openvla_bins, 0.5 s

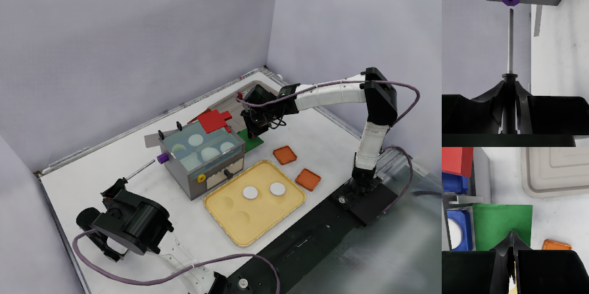R 108 -47 1074, -38 18 91, 80 -43 42, 0. L -319 123 943, 26 -70 66, 5 69 72, 18. Camera 903, 0 -65 -76

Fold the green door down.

157 111 102 130 126 117 115 129 125 128 129 135 136 1
